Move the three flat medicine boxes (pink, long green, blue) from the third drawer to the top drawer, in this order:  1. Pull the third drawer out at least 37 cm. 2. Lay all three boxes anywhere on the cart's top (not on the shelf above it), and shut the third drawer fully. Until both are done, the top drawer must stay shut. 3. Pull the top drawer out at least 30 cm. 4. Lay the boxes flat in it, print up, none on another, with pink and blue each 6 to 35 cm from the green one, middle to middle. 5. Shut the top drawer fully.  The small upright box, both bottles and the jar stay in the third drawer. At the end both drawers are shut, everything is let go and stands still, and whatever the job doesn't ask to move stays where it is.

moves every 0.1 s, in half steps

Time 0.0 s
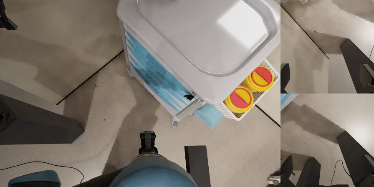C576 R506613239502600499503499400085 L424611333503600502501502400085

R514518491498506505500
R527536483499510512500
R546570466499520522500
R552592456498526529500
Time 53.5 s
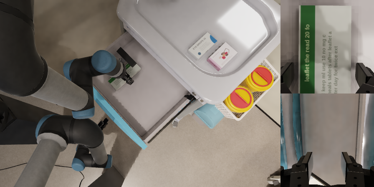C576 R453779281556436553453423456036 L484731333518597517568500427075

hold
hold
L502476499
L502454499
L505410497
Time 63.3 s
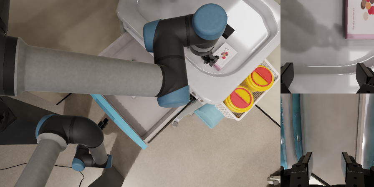C576 R453779281556436553453423456036 L555671332519597517568500427076

L630502510
L623502509
L592502508
L565504507
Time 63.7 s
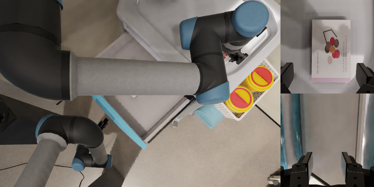C576 R453779281556436553453423456036 L579671334519597517568500427076

L528504503
L512504501
hold
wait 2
L503518503
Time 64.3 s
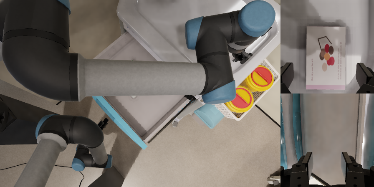C576 R453779281556436553453423456036 L582672334519597517568500427076

L507536506
L510552508
L511554510
L510548511
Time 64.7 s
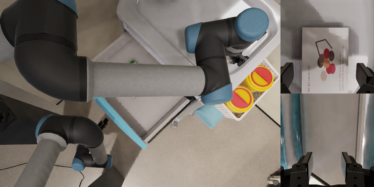C576 R453779281556436553453423456036 L583680335519597517568500427076

L509540509
L505524506
L504514505
L502506504
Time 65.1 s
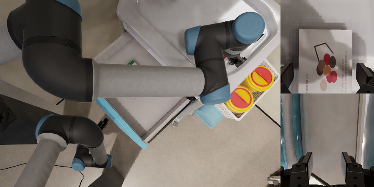C576 R453779281556436553453423456036 L584685336519597517568500427076

L501504502
L501498502500498500460
L501496502500498500460
L501496502500498500460
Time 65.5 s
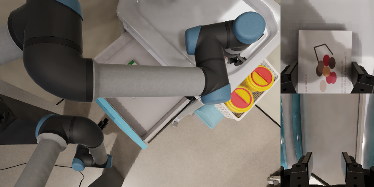C576 R453779281556436553453423456036 L584684336519597518569500427060

L500500500500500500460
L500500500500500500460
L500500500500500500460
L494476496500500500460
